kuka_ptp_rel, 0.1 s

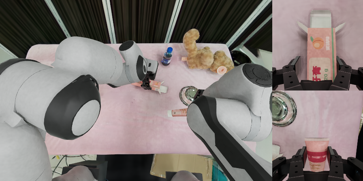R joints 1 -35 -4 -166 0 131 42, 318 -255 216, 0 4 -100, -100 -2 0, 35. L joints -13 38 -15 -113 -33 151 62, 528 -85 26, -10 -41 -91, -97 23 0, 56. Camera 154 -4 825, 37 1 -93, 4 -100 1

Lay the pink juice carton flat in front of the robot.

R: GRIP(0.2)
L: PTP_REL {A1 0.08, A2 -0.06, A3 -0.04, A4 -0.11, A5 -0.01, A6 0.04, A7 0.05}
